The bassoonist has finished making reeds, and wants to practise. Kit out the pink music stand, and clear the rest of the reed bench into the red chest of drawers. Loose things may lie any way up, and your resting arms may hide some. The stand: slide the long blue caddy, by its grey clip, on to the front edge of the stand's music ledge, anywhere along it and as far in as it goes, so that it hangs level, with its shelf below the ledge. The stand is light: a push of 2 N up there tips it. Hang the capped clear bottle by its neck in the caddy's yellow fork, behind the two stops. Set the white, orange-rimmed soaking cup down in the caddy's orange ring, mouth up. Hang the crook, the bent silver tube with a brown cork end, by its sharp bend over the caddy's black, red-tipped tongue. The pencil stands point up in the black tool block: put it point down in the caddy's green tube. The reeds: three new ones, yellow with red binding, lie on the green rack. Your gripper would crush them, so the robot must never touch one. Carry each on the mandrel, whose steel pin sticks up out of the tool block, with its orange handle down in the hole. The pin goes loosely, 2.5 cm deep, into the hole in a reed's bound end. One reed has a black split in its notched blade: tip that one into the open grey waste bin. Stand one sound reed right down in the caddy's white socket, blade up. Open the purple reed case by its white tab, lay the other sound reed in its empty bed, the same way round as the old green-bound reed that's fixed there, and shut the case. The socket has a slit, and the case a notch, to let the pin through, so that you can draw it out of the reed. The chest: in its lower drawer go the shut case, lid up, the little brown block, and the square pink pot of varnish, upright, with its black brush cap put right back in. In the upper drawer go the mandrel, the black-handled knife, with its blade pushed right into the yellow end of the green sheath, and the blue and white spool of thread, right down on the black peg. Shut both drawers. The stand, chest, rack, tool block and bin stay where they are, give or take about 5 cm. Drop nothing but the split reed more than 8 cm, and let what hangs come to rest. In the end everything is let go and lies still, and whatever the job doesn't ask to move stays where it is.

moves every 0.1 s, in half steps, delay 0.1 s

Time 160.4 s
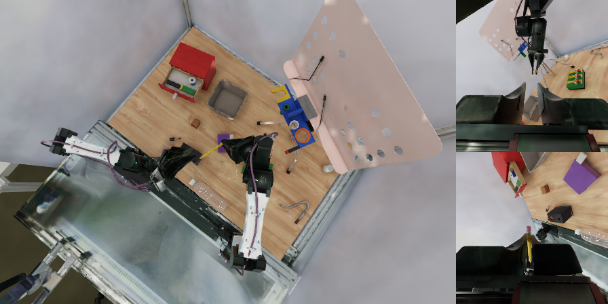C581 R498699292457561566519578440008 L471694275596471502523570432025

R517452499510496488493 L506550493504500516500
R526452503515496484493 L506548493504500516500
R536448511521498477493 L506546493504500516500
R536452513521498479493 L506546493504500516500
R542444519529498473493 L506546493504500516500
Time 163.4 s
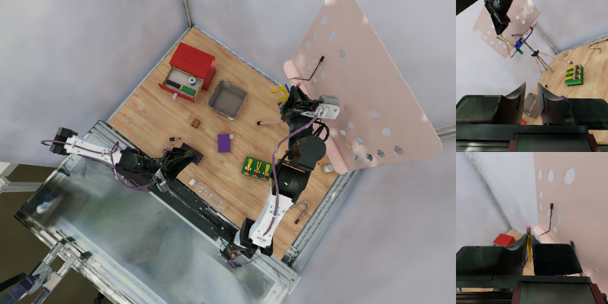C581 R548637318505489599599512496008 L471698274597475502520572433025

R532478499515512484493 L503526497502502509500
R525498499511510491493 L503524497502502507500
R521510498508508494493 L503526497502502509500
R515496486510506495493 L504528495502502509500
R507474471512506493493 L504526495502502509500
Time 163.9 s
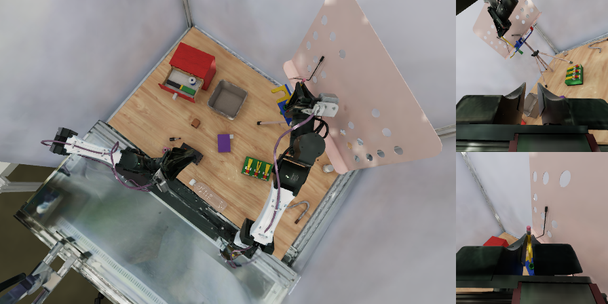C581 R552640321508485599600506493008 L471698274597475502520572433025

R507480471510506495493 L504528495502502509500
R507484475509506496493 L504526495502500509500
R509484476507506496493 L504526495502500509500
R511484478507506498493 L503526497502500509500
R510484480505506497493 L503524497502502507500
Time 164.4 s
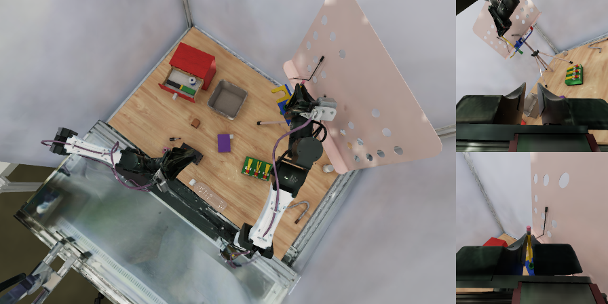C581 R552640320508482598600505493008 L471698274597475502520572433025

R510484480505506497493 L503524497502502507500
R510484480505506497493 L503526497502502509500
R510484480505506497493 L504524495502500509500
R510484480505506497493 L504526495502502509500
R510484480505506497493 L504526495502500509500
R510484480505506497493 L503524497502502507500
R509484482505506497493 L503524497502500507500
R507480483505504497493 L503524497502502507500
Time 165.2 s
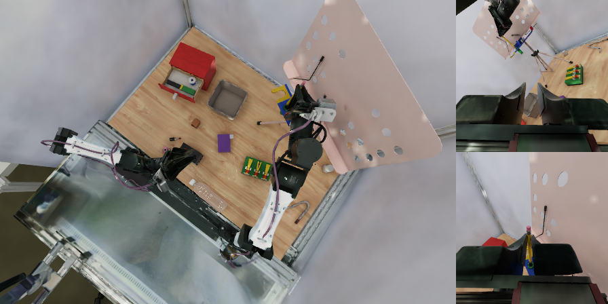C581 R552640320509482598600504492008 L471698274597475502520572433025

R501480488507502498493 L503524497502502507500
R496480491507500498493 L501522496502500507500
R496482491 L502524494502502507500
R496482493 L504524495502500507500
R496482493 L503524497502502507500
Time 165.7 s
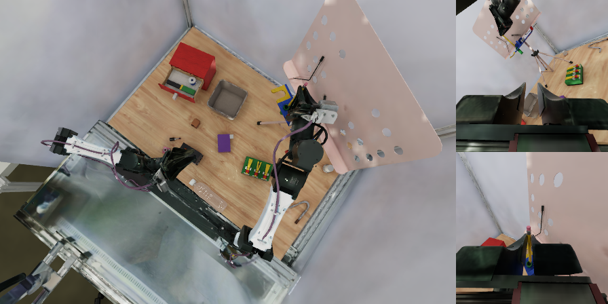C581 R553640319510482598599504490008 L471698274597475502520572433025

R496482493 L503524497502500507500
R496482493 L501522496500502506500
R496482493 L503524497502502507500
R496482493 L503524497502502507500
R496482493 L503526497502500509500
R496482493 L504526495502502509500
R496482493 L504524495502502507500
R496482493 L503524497502500507500
R498486493 L503524497502500507500
R499492498 L501522496500500506500
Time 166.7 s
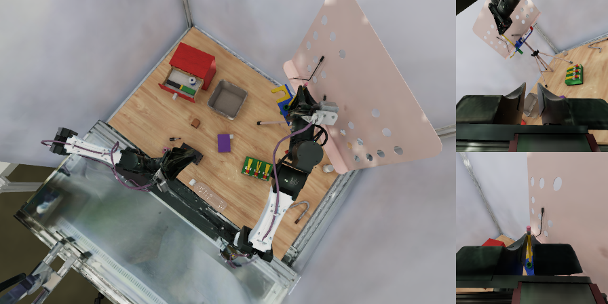C581 R553638318510480597599503490008 L471698274597475502520572433025

L501522496500502506500
L501522496500502506500
L503524497502502507500
R498506499 L503526497502500509500
R498510499 L503526497502500509500
R496514499 L503524497502500507500
R494512498 L504526495502502509500
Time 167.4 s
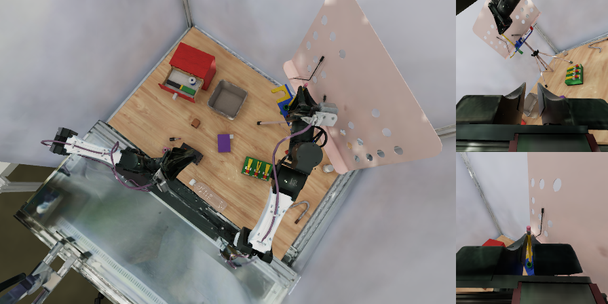C581 R553639318510480597599503490008 L471698274597475502520572433025

R494510498 L503524497502502507500
R492508498504500499493 L503522497500502506500
R494504500 L503526497502500509500
R494500500 L504526495502502509500
R495498503 L503524497500500506500
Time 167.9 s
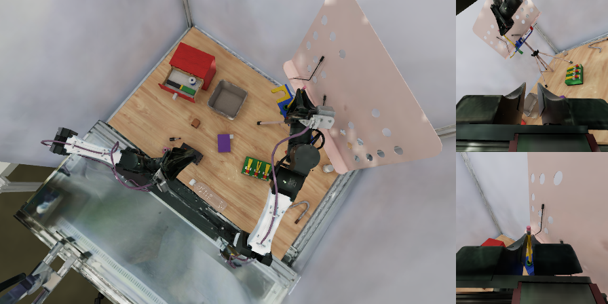C581 R553641317510479597599503490008 L471698274597475502520572433025

R497502503 L503524497502500507500
R495504503 L503524497502500507500
R497504503 L501522496500502506500
R494504505 L501522496500502506500
R495504503 L503524497500502506500
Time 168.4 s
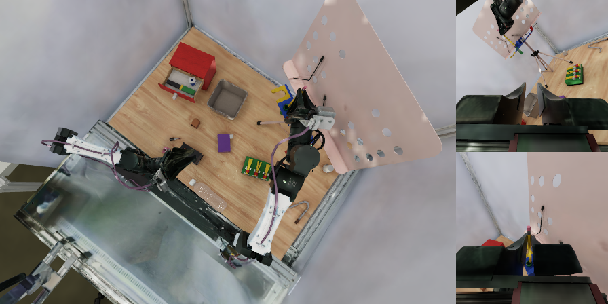C581 R553640317511478597599503490008 L471698274597475502520572433025

R495504503 L503526497502500509500
R495504503 L503526497502500509500
R495504503 L503524497502500507500
R494504505 L504526495502502507500
R495504503 L504524495502502507500
R495504503 L501522496500502506500
R495504503 L501522496500500506500
R494504505 L503524497500500506500
R495504503 L503524497502500509500
R497504503 L503522497500502506500
R497504503 L501522496500502506500
R497504503 L503524497502502507500
R497504503 L504524495502500507500
R499504502 L503526497502500509500
R498504501 L503524497500500506500
R499504502 L501522496500502506500
R499504502 L503524497500502506500
R499504502 L501522496500502506500
R498504501 L503524497502500507500
R498504501 L504524495502500507500
R499504502 L503524497502500509500
R499504502 L503522497500502506500
R495506503 L501522496500502506500
R491506504 L504524495502502507500
R491506504 L503524497500500506500
R491506504 L503524497502500509500
R491506504 L503522497500500506500
R491504504 L501522496500502506500
R491502502 L503524497500502506500
